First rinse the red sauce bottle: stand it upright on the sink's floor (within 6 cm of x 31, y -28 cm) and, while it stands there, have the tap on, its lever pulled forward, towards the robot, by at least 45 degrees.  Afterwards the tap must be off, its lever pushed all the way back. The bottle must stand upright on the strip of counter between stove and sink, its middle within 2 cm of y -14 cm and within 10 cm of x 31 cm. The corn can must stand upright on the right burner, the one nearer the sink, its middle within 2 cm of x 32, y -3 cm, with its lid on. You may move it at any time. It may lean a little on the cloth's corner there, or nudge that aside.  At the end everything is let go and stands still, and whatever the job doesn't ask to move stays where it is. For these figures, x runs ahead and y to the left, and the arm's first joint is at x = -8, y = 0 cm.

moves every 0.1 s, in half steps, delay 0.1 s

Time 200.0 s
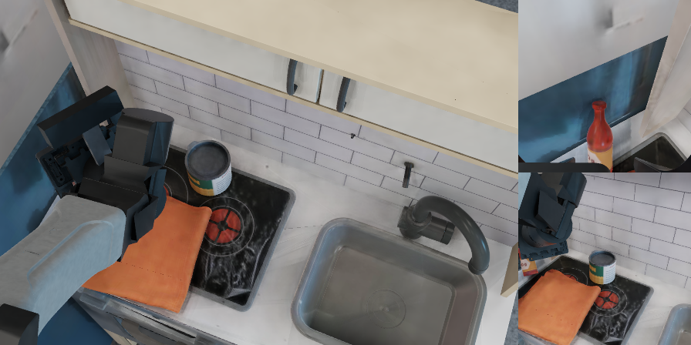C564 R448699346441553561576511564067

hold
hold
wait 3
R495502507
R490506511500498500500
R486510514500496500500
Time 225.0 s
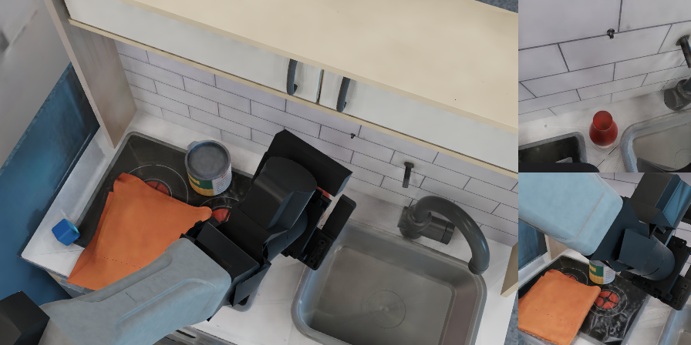C564 R522702333545564562581500441071

R530496545507498495500
R527496540507498495500
R525498540507498495500
R525498540507498495500
R526498542507498495500
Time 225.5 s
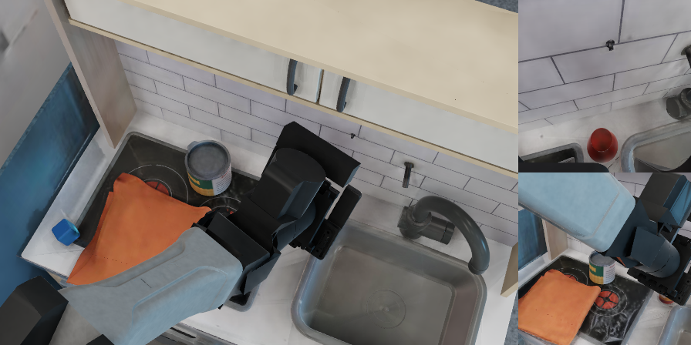C564 R524703336545564562581500441067

R523496540507498495500
R521494535507498495500
R518494533507498495500
R516494530507498495500
R516494530507498495500
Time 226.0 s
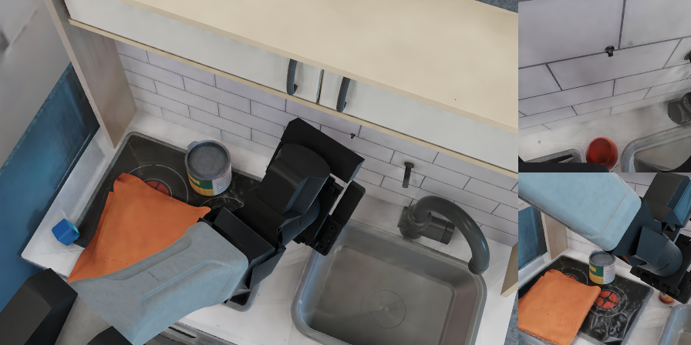C564 R525703337545564562581500441067

R516494530507498495500
R513494526507500495500
R508494517505500497500
R505494509
R504498503
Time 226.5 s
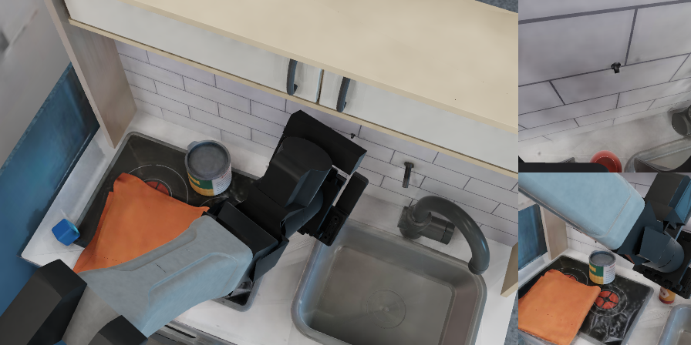C564 R527702341546561564581500442067

hold
R501504496
R501504496
R501504496
R501504496
R501502496
R500502498
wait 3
R500502498500500500493
R500502498500500500493
R500502498500500500488
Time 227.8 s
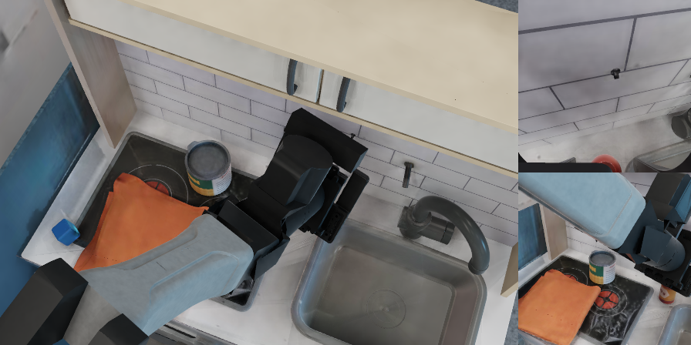C564 R527702341546561564581500441056

hold
R498502498500500500495
hold
hold
hold
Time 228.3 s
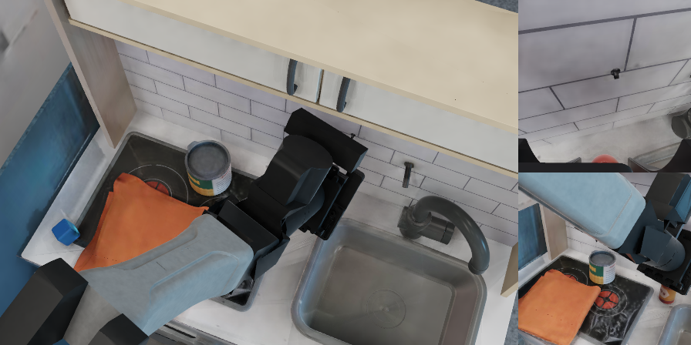C564 R527702341546561564581500441053

hold
R498502500500500500493
R498502500500500500493
R498502498500500500487
R500502498500500500487
R498502498500500500493
R498502500500500500487
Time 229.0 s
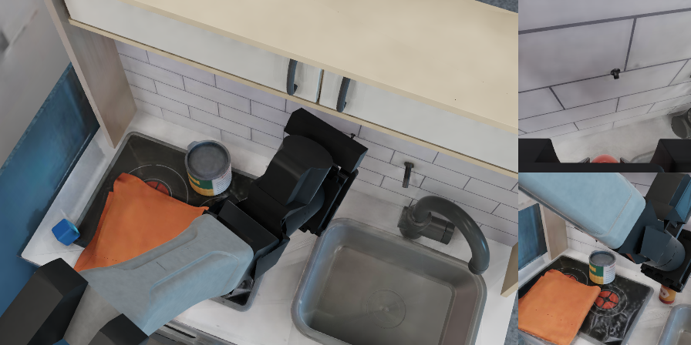C564 R527702341546561564581500441033

R498502500500500500493
R498502498500500502487
R498502498500500502487
R498502498500500502493
R496502499498498502487
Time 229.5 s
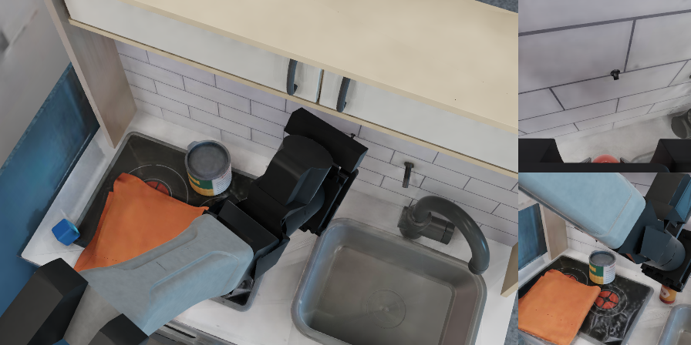C564 R527702341547561564581500441030

R498502500498498500493
R498502498498498500493
R498492498498500500493
R498482498
R498474498
R500466498
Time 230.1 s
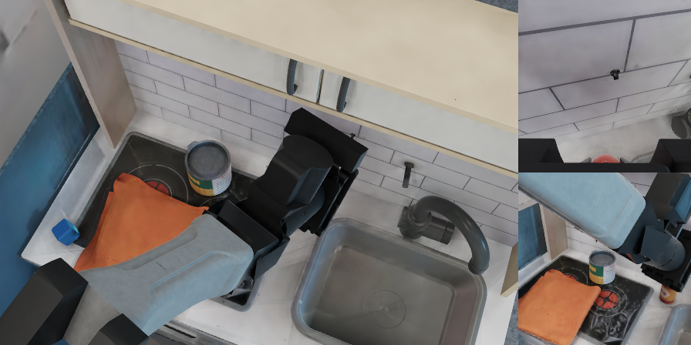C564 R527702341546561564581500441030

R500466498
R500466498
R500466498
R500466498
R500466500
R500466498
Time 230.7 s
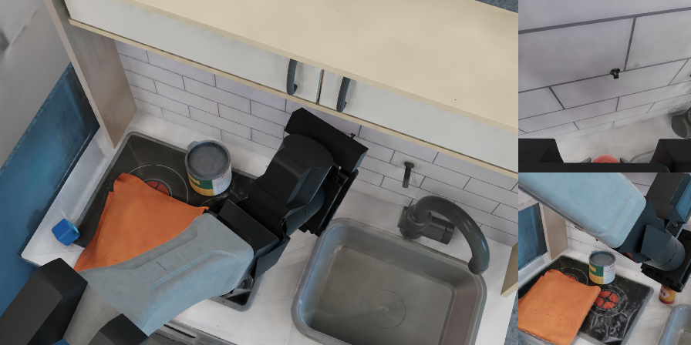C564 R527702341546562564581500441030

R502468500
R505468505
R507474507505500497490
R507484507
R503494505
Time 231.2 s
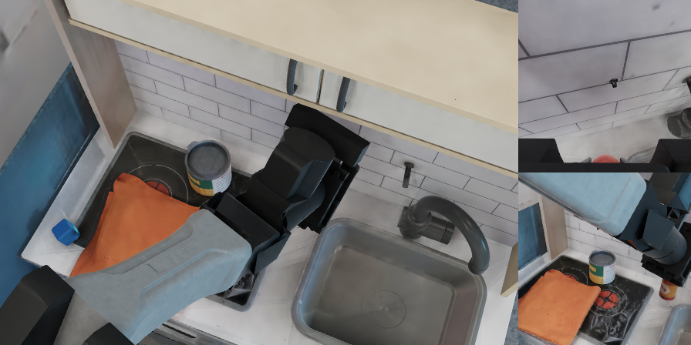C564 R527698341546562564581500441030

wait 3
R502500482
R505498466
R506496440
R512500413
R505512422
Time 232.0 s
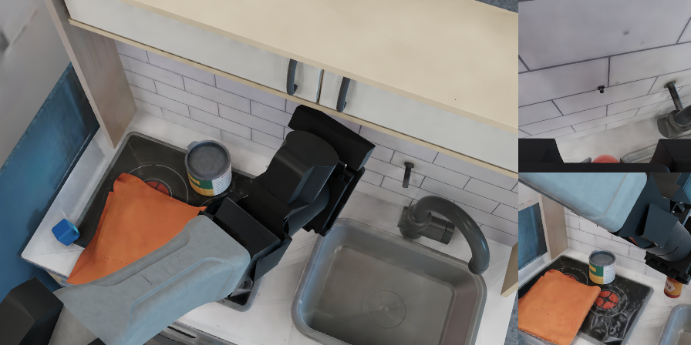C564 R530694335549560563579500439030

R508520426497490504490
R510526431497484506490
R510530431497482506490
R519532424497482506490
R516534428497478506490
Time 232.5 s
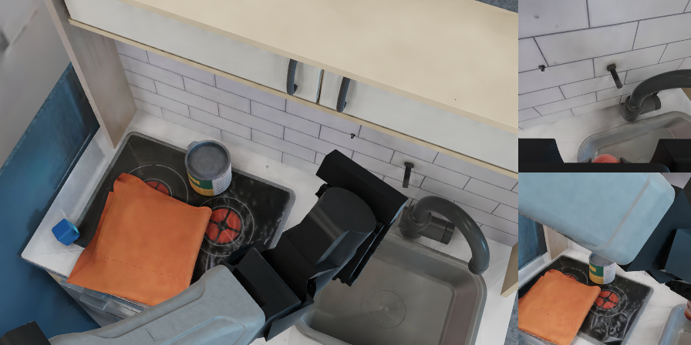C564 R538693320550559563579499438030

R511536435497476506490
R503562448497478508490
R493586463497480508490
R482586481497482510490
R479600493497486510490
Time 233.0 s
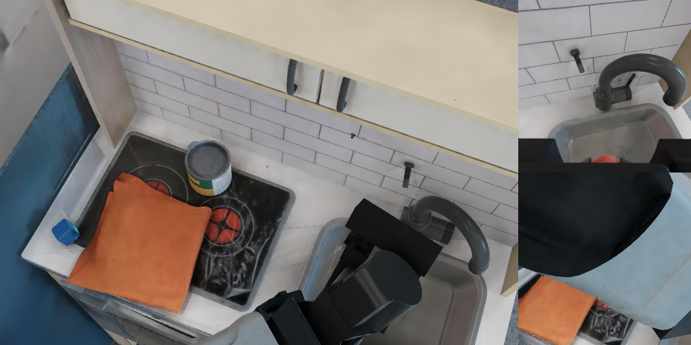C564 R543697309547559566582499443030

R484598500499488508490
R486594500501490504490
R488582500501492504490
R490570499501492504490
R492562499502494502490
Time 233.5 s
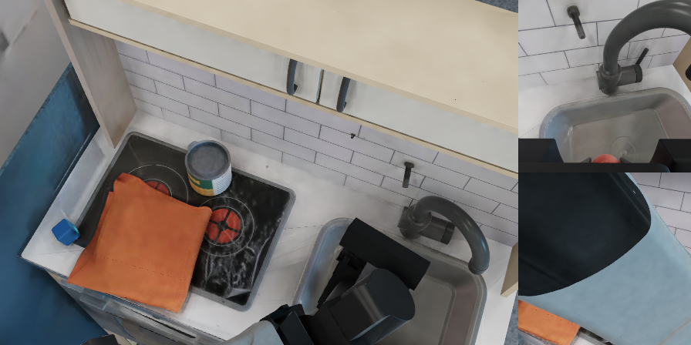C564 R542707309544561566583500445030

R492560499502494502490
R486564496501494504490
R485560494499494506490
R485558494499494506490
R485558494499494506490
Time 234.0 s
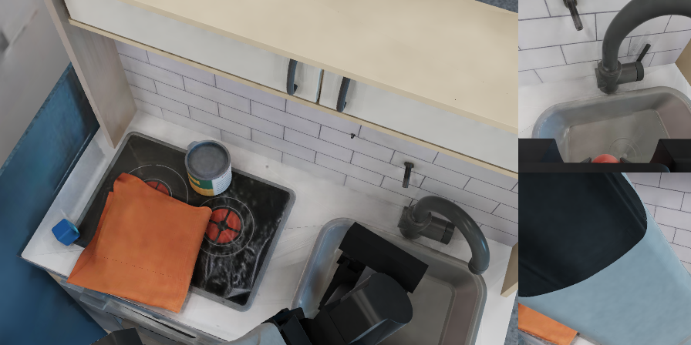C564 R543710310545560567583499445030

R483562494499494506490
R481562493499494508490
R479556491499494508490
R481548493499494508490
R481546493499494506490
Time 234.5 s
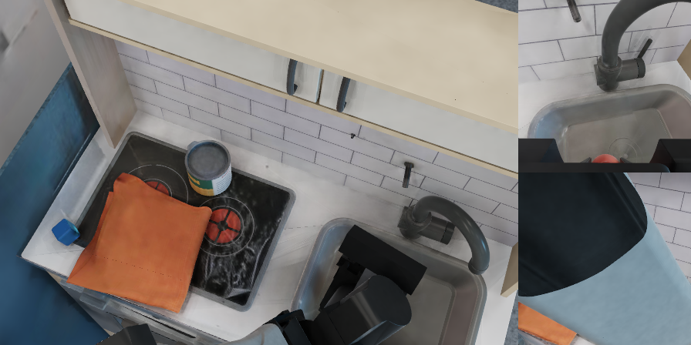C564 R543712310545559567583499445030

R481546493499494506490
R481546493499494508490
R483542492499494508490
R489524494499496504490
R496506499
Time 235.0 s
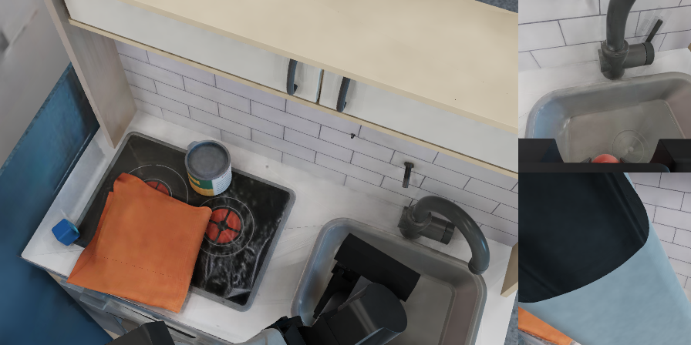C564 R541718309541561567585502447030

hold
hold
hold
hold
hold
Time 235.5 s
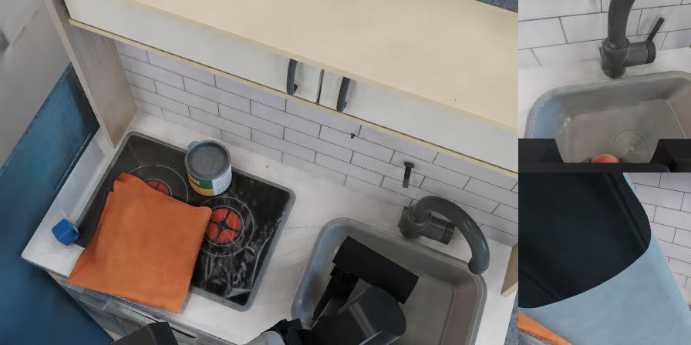C564 R541718309542561568585501447030

R500500500500500502527
R500500500500500502527
R500500500500500502520
hold
hold
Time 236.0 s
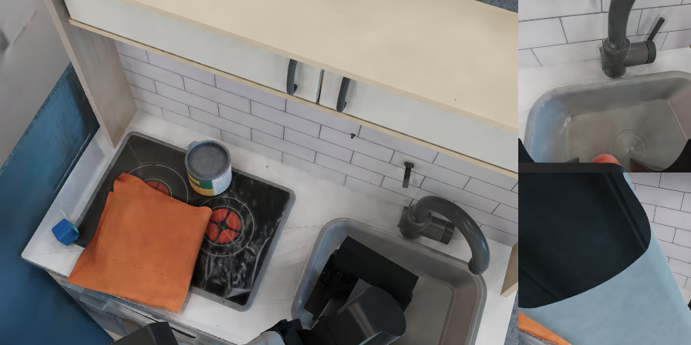C564 R541718309541560568585501447056

hold
R498482498500502500500
R499466496502502498500
R499432494509504493500
R499398494514508488500
R502364498525514479493
R504352501534518476493
R515380506538522475487
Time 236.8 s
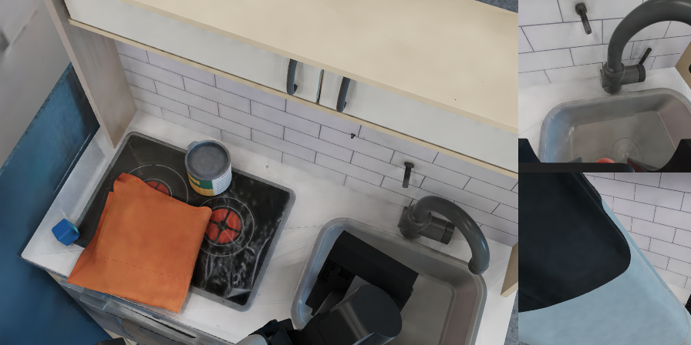C564 R540703309548551571584499445047

R528404514540524475490
R550436521542526472487
R561450527545528470493
R576464533545530466487
R578478533545530466494
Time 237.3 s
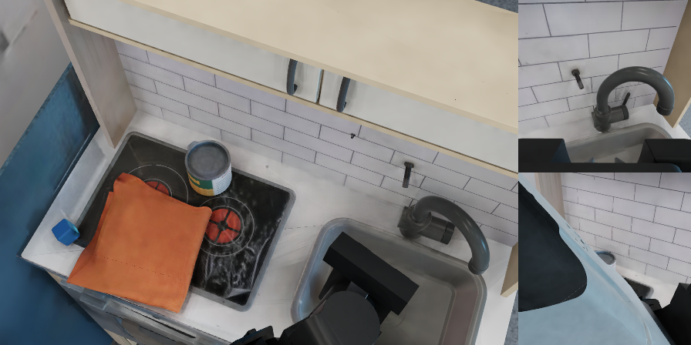C564 R548694313561527574577500436022

R576474537545528466495
R573460538547526464500
R573446542539520467500
R571432542532514470500
R554428534526510475500
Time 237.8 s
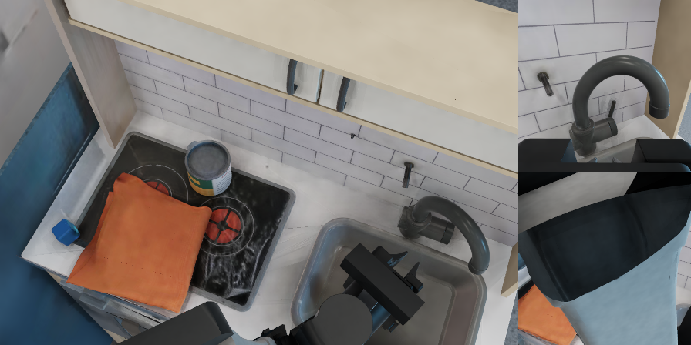C564 R559701320571508570570503429017

R543444528521508481500
R533468527514506488500
R531484526511506493500
R525486524511506495500
R520482519509506495500
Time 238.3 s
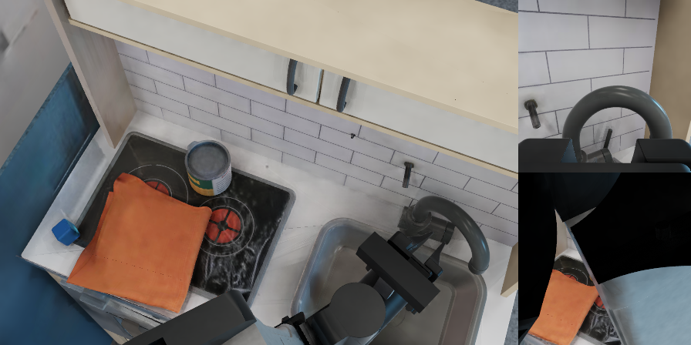C564 R565698324571500570570501429017

R520480517509506495500
R522480517509506495500
R524482519509506495500
R522486519508504497500
R518488517508504497500
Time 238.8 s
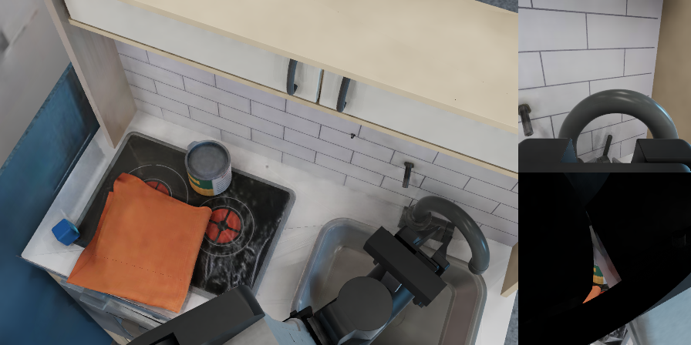C564 R567698326571498570570501429017

R512486514508504497500
R509484511508504497500
R509482509508504497500
R509480509508504497500
R509480511508504497500
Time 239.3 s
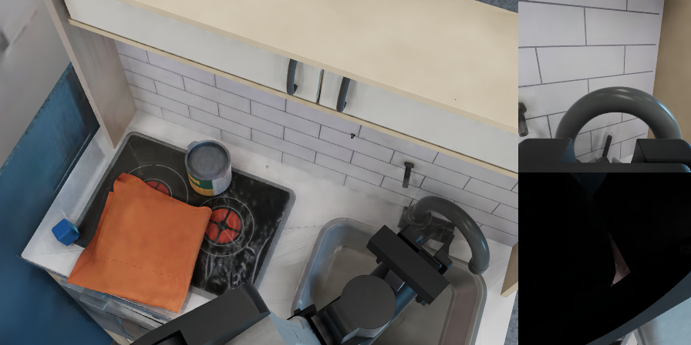C564 R568698326571498570570501429017

R507482509506504497500
R505486505504504499500
R504494499
R503498496
hold
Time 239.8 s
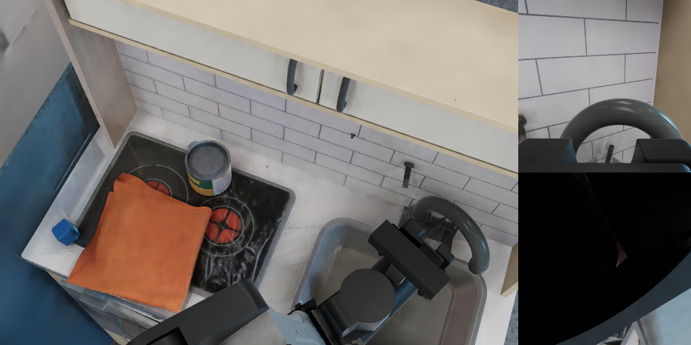C564 R569696328572495569569503428017

hold
hold
R511506506
R521512511500500498500
R528516516
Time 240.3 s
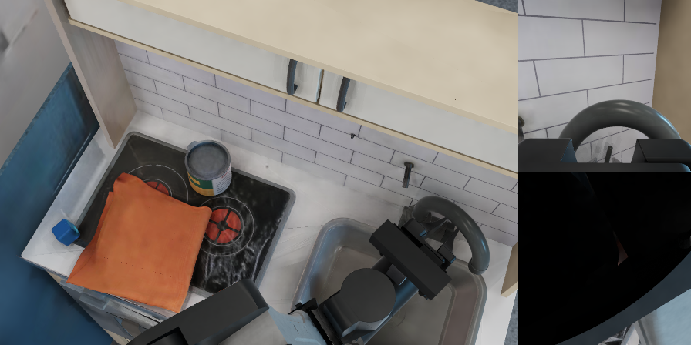C564 R570696329573494569569503427017

R524522513500500500500
R521520511500500500500
R521516511500500498500
R513512508
R508510503
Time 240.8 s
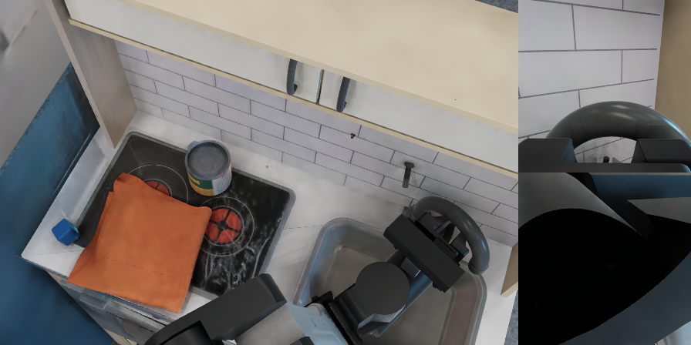C564 R575698331572492569569502427017

R502506500
R502504500
R500506498
R505506495500502502500
R508506489
R510506485500504500500
R510504483
R511504479500504502500
R509502479
R509502481
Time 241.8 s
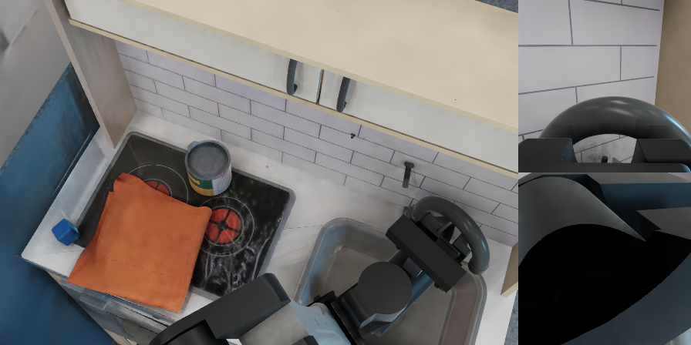C564 R576699331573492568568502427017

R506502483
R506502485
R506502485
R506502485
R506502485
R506502485
R506502487
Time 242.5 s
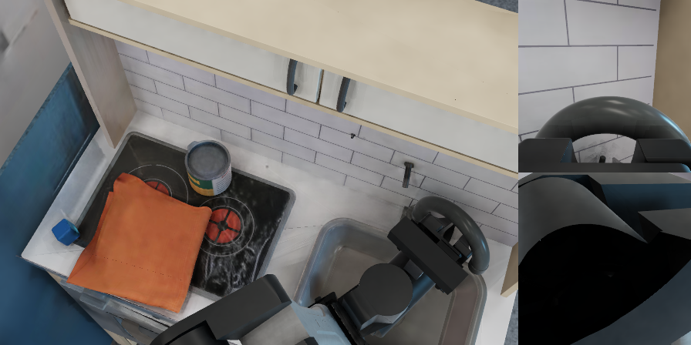C564 R576699331573492568568503427017

R506502487
R506502487
R506502489
R506504489
R506504489
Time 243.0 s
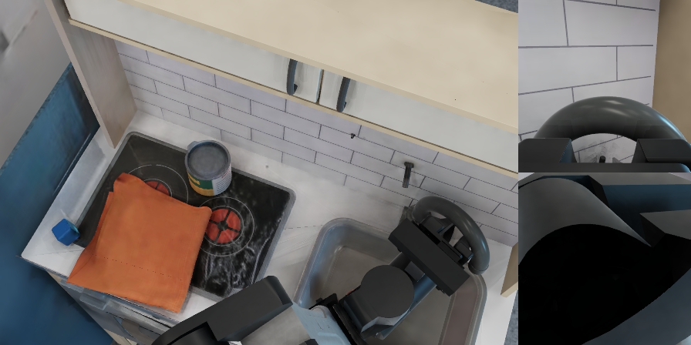C564 R576699331572492569569503428018

R503502490
R503502490
R503504490
R503504490
R505504493
R505504493
R505504493
R505504495
R502504486496506501500
R497504477495506503500
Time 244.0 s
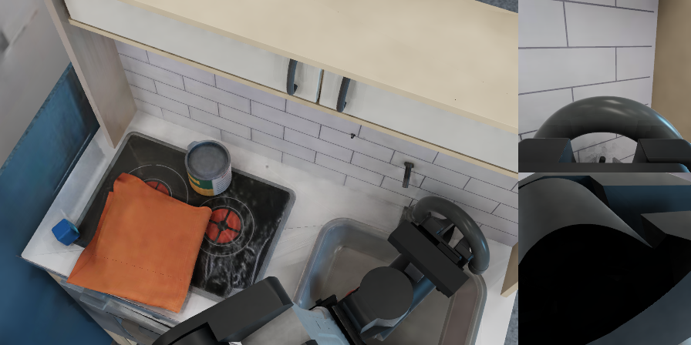C564 R576699330572491569569503428018

R496504471495506505500
R496508471495506505500
R499508478495506505500
R496508487495504503506
R493506495495502503506
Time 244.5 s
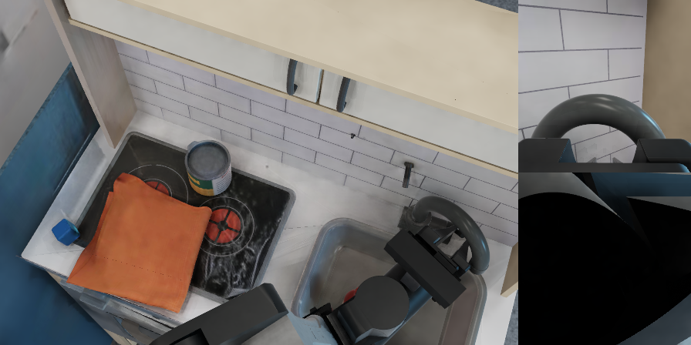C564 R574698326574493567567504426021

R489502505495500503512
R484500516498498502507
R483498522498496502505
R482496526
R482496526
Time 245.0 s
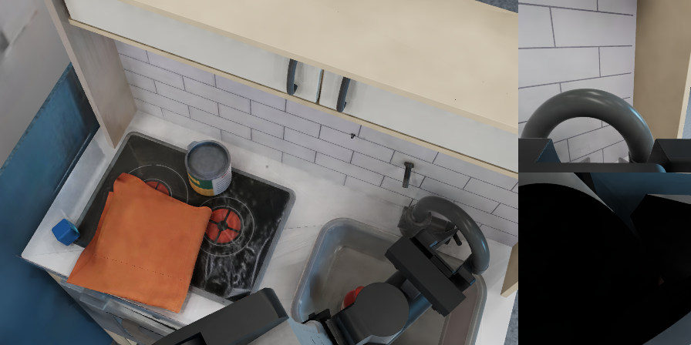C564 R574699323576494565565503424032

R482496526500494502500
R482496526500494502500
R482496526500494502500
R484496526500494502500
R484496526500494500500
R485496524500492500500
R487496520500492500500
R489496519500492498500
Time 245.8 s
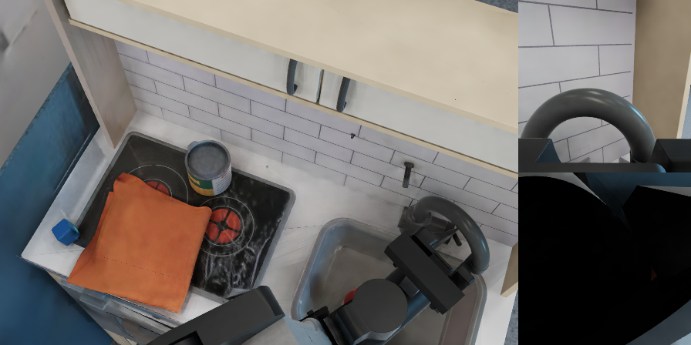C564 R574699324577496564564504424032

R490492515500492498500
R492490513503494496500
R495488509503494496500
R497486508503496496500
R497488506503496496500
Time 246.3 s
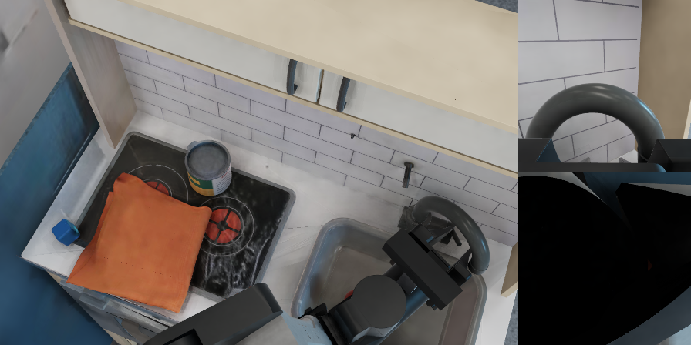C564 R573700325576497565565504424032

R497488506503496496500
R499488506
R499488504
R500488502
R502488502
R502488500
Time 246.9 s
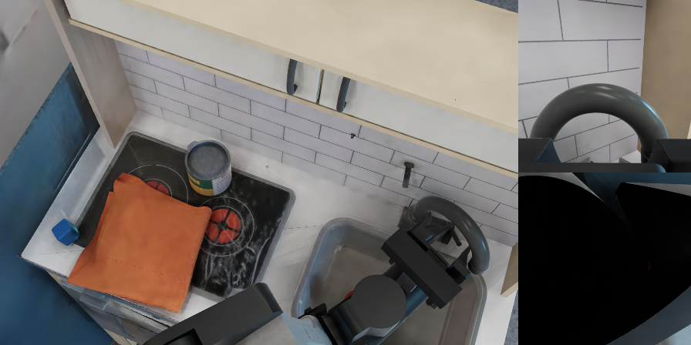C564 R573700325575497566566503425032

R502490500
R502492500
R502496500
hold
hold
